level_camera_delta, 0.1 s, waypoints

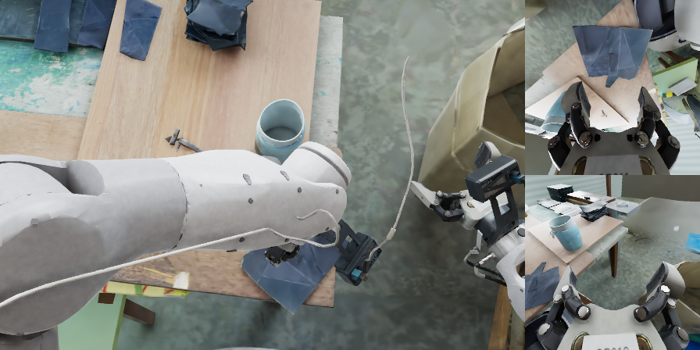R 285 791 308, -48 17 86, 87 1 49, 125. L 44 822 189, 0 100 0, -59 0 -81, 87. Camera 930, 0 94 34, 100 0 0

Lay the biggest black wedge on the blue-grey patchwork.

done
